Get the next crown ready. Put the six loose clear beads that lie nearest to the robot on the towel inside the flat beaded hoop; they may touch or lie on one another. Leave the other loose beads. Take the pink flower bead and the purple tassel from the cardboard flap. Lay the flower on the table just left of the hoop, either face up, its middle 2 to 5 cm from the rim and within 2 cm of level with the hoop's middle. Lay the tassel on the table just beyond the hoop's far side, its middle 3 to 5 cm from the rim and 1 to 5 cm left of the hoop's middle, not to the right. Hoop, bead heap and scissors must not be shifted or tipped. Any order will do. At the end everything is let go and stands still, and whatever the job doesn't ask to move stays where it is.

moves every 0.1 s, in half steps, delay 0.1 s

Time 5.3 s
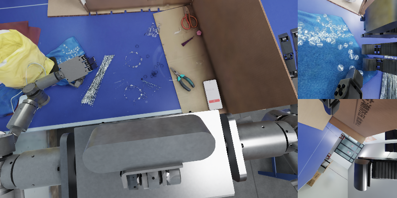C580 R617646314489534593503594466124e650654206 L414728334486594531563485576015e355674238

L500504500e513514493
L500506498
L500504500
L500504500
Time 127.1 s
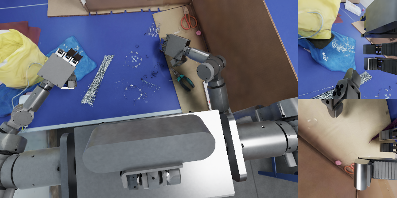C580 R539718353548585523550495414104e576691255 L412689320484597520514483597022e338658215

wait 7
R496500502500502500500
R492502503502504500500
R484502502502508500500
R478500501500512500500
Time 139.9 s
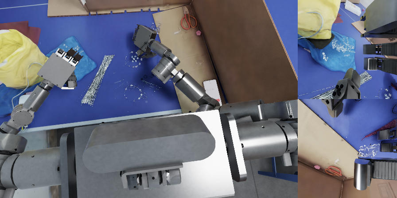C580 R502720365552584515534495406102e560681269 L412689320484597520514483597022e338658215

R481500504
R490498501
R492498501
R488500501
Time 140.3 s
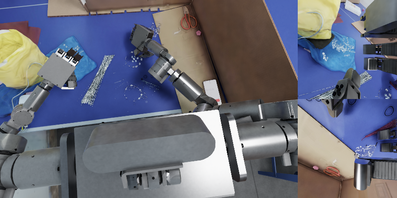C580 R499720365552584514533495406102e558678270 L412689320484597520514483597022e338658215

R486500500
R488500501
R490500499500498500500
R492500499
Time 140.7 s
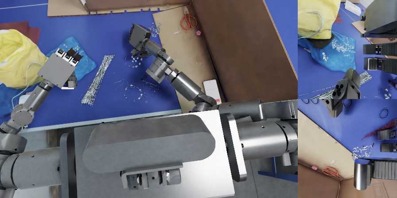C580 R497720365552584515534496406103e556677270 L412689320484597520514483597022e338658215

R492500501
R492500501500498502500
R494500499
R494500497
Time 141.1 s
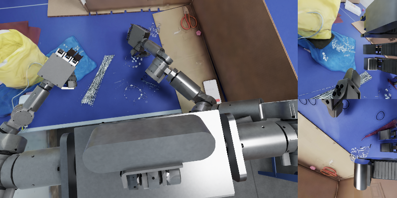C580 R495720365551584515535496406103e556677271 L412689320484597520514483597022e338658215

R494500499498498500500
R494500499
R494500499
R494502499500498500500
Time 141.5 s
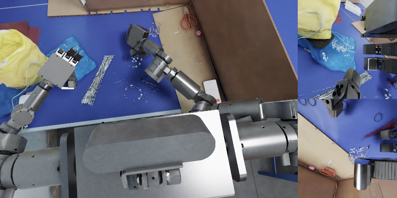C580 R494720365551584515536495407103e556676272 L412689320484597520514483597022e338658215

R496500500
R496500500
R496502500
R496500500500498500500
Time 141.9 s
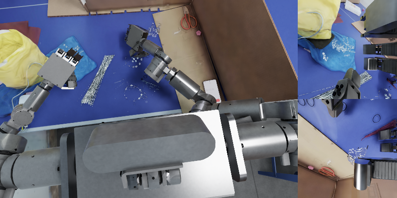C580 R493720365551584516537495407103e555676272 L412689320484597520514483597022e338658215

R494500499
R494500497
R496500498500498500500
R498500500
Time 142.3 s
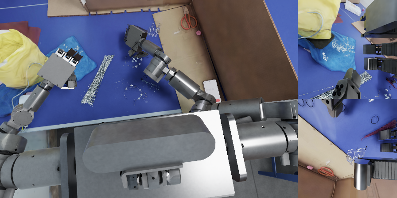C580 R492720365551584517538495408103e555675272 L412689320484597520514483597022e338658215

hold
hold
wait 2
R500504500
R500506500
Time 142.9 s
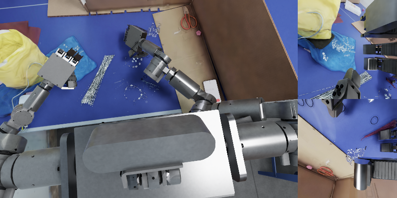C580 R492720365551584517538495408103e556676273 L412689320484597520514483597022e338658215

R496502500500498502500
R492502501500494502500
R488502501500490500500
R486500500500490500500
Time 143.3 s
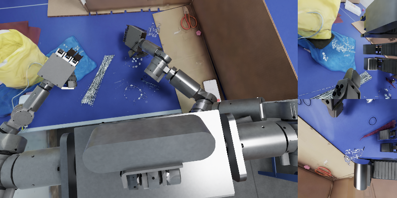C580 R490720365550584519542496409102e556676274 L412689320484597520514483597022e338658215

R480502498498488500500
R474502497498484500500
R474500495500484502500
R477502491500486500500
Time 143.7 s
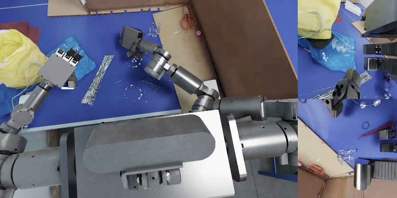C580 R486720365548584524551496414102e558675278 L412689320484597520514483597022e338658215

R487502492498492500500
R487500494498492500500
R481502492500490500500
R485502492500492502500
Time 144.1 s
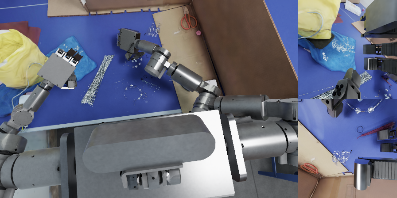C580 R482721363546584528558495418102e560674282 L412689320484597520514483597022e338658215

R487500492500494500500e512498518
R487500492500494500500e510496517
R489500493500494500500
R489500493500496500500
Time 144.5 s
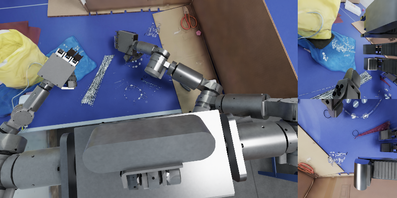C580 R479721362544585530562495422104e561673284 L412689320484597520514483597022e338658215

R489500493500496500500
R489500493500494500500
R491502493
R493500493500498500500
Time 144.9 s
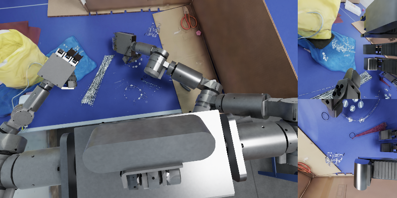C580 R477721360544584531564495424104e561673285 L412689320484597520514483597022e338658215

R493500493498496500500e507498511
R495502493e509496513
R496500498
R496500498500498500500
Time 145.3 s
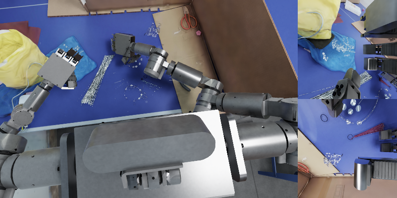C580 R476721359543584532566495425104e562672286 L412689320484597520514483597022e338658215

R497500496
R497500496
R497500496500498500500
R497502496
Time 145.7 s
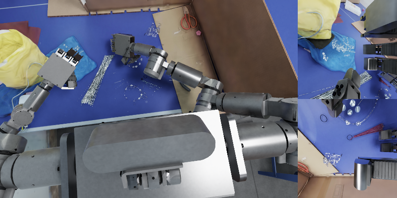C580 R475721358543584532567495426104e562672287 L412689320484597520514483597022e338658215

R497502496
R497500496500498500500
R497500496
R497502496
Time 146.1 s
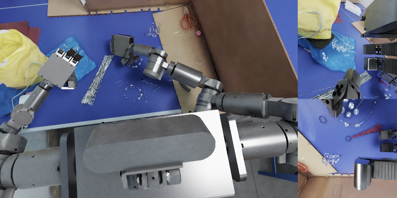C580 R474721358542584533568495427104e562672287 L412689320484597520514483597022e338658215

R497500496500498502500
R497500496
R496502498500498500500
R496500498
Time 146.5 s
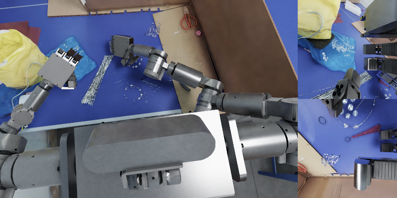C580 R473721357541584534569496428104e562673287 L412689320484597520514483597022e338658215

hold
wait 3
R500494498
R500486498498500498500
R502484500
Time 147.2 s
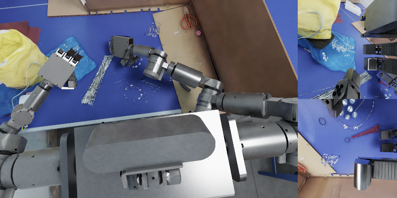C580 R473721356542585533569494428104e562672287 L412689320484597520514483597022e338658215

R502482500
R508488499
R514496498
R514498498
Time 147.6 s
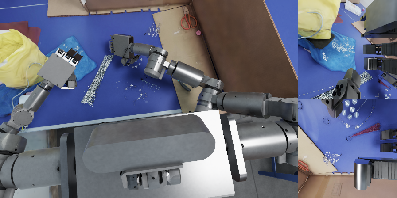C580 R475718356542585533569494428104e563673287 L412689320484597520514483597022e338658215

R512498497
R510498499
R510498499
R506498499
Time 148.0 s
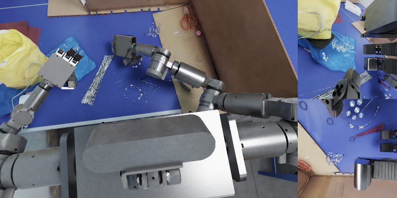C580 R478717355542585533569494428105e566675287 L412689320484597520514483597022e338658215

R504498498
R506500501
R508500501
R506500499
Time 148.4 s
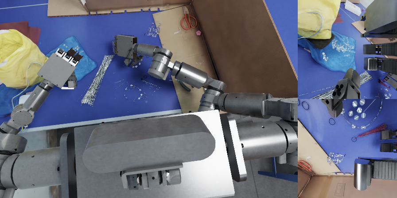C580 R479717355542585533569493428105e567675287 L412689320484597520514483597022e338658215

R506500499
R506500499
R504500500
R504500500
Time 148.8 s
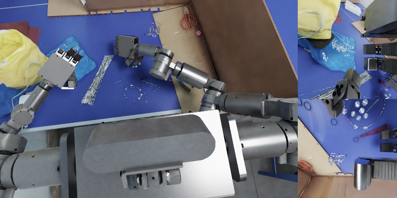C580 R480718355542585533569493428105e568676286 L412689320484597520514483597022e338658215

R504500500
R504500500
R504498498
R504498498e497506490
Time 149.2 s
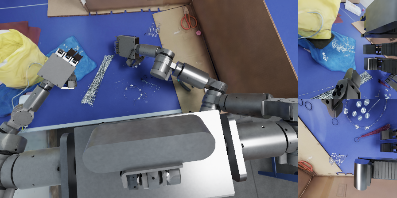C580 R481718355542585533569493428105e569677286 L412689320484597520514483597022e338658215

R504500500e497506490
R504500498
R504500500
R504500500
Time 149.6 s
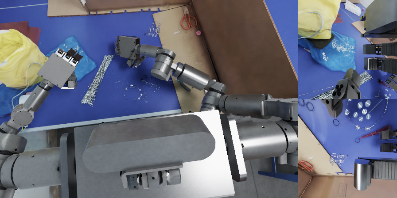C580 R482718354542584533569494428105e569678285 L412689320484597520514483597022e338658215

hold
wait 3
R500502500
R500504498502500502500
hold
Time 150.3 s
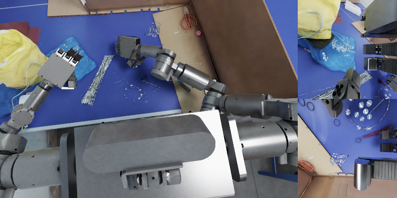C580 R482718354542585533569494428105e569678285 L412689320484597520514483597022e338658215

R500504500
R500504502
hold
R498502500
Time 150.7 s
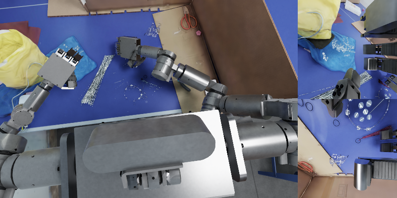C580 R482718354541585534569495428105e569679284 L412689320484597520514483597022e338658215

R498504500
hold
R500504502
R500504502
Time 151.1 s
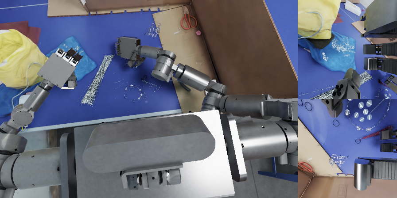C580 R482719354541585534569495428105e569679284 L412689320484597520514483597022e338658215

hold
R500504500
R498506500
hold
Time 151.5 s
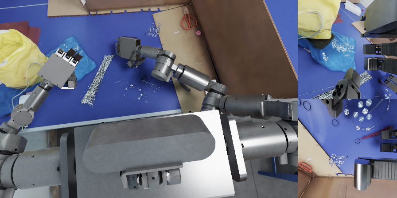C580 R481720354541585534569495428104e569679284 L412689320484597520514483597022e338658215

R500502502
R500504502
R500500500
R500500500
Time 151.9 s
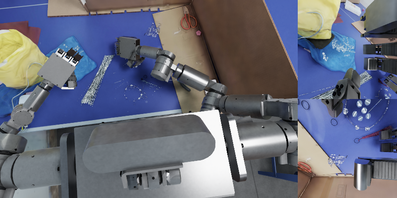C580 R481720355541585534569495428104e569678284 L412689320484597520514483597022e338658215

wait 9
R500502500
R496502500
R492502501
R490500501
R488500501
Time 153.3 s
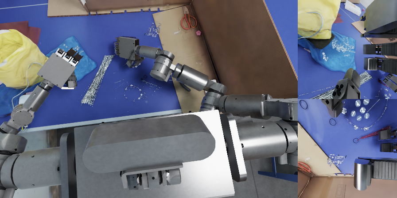C580 R480720355541584534569495428103e568678284 L412689320484597520514483597022e338658215

R490500501
R492500499
R490500499
R490500501
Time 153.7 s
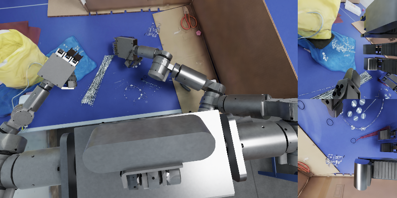C580 R478720355541584534569496428103e566677284 L412689320484597520514483597022e338658215

R492500501
R494500499
R494498499
R494500499
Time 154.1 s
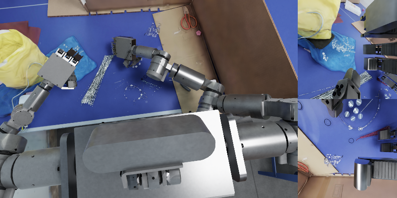C580 R476720355541584534569495428103e565676285 L412689320484597520514483597022e338658215

R496500502
R496500502
R494500499
R494500499
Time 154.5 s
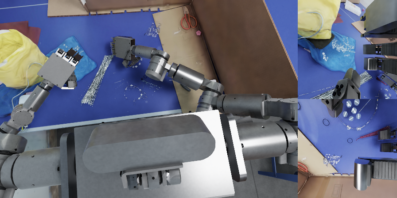C580 R475720355541584534569496428103e564675285 L412689320484597520514483597022e338658215

R496500500e501494508
R496500500e501494508
R498500502
R496500502
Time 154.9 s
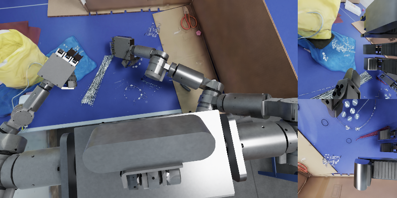C580 R474720355541585534569495428103e563674286 L412689320484597520514483597022e338658215

R494500499
R494500499
hold
hold
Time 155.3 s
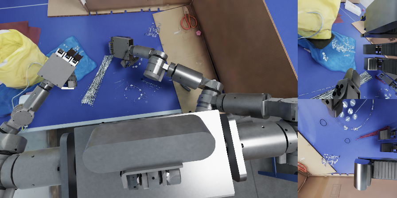C580 R473720355541584534569496428103e563673286 L412689320484597520514483597022e338658215

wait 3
R498500502
R498500504
R498490504
R500478502
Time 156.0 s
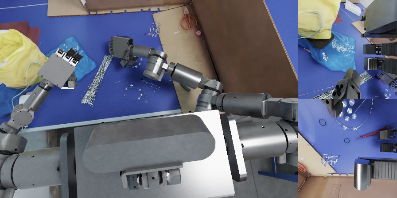C580 R473720356541585534569495428103e562673286 L412689320484597520514483597022e338658215

R500474500
R500472500
R500468502500500498471
R500464502500500498471
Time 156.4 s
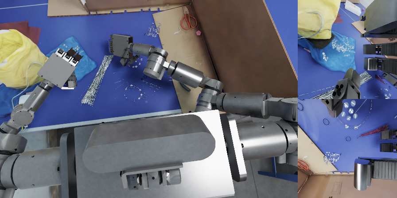C580 R474716356542585533569494428088e562672287 L412689320484597520514483597022e338658215

R500478500
R498494500
hold
hold
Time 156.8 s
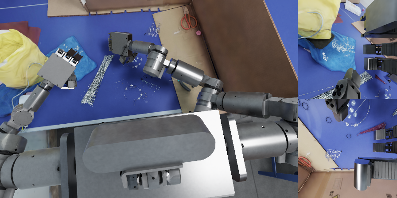C580 R473711356542584533569494428073e562672287 L412689320484597520514483597022e338658215

R505498507502500504500e504506497
R519496522503504508500e514518488
R545494542506512515500e521530474
R579494564512518518500e529544459
R623500581516526516500e534548448
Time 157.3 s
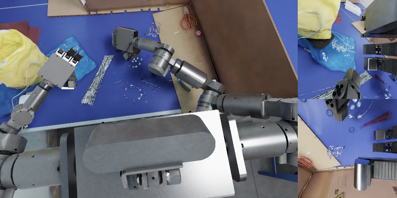C580 R480710363537586535565503424073e565676283 L412689320484597520514483597022e338658215

R669508587521536513500e540550438
R714514582524542503500e543548431
R744516565525544493500e541540428
R749512540524544487500e537532430
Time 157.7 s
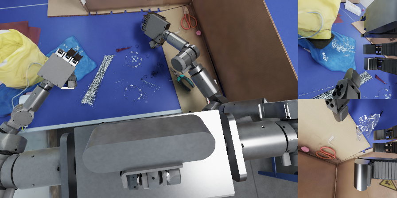C580 R520711381543581539542521412073e573686271 L412689320484597520514483597022e338658215

R728506515520540482500e532524437
R679502499516530482500e524516452
R607498495510518487500e513508471
R539500497502506496500e505502491
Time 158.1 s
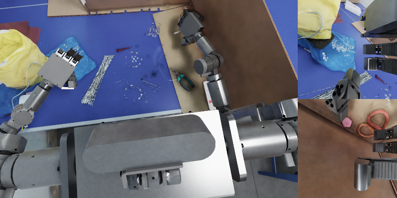C580 R565712385563569536521530407073e579691259 L412689320484597520514483597022e338658215

R506502499
hold
hold
hold
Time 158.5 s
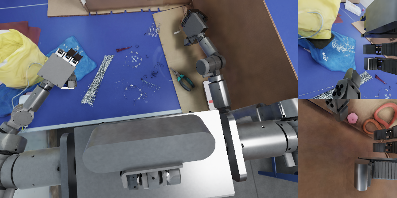C580 R567712384563568536520530407073e580691259 L412689320484597520514483597022e338658215

R498504514e501498512
R497518544e507494539
R501526563e515490558
R506518551e514490548
R505506523e506496521
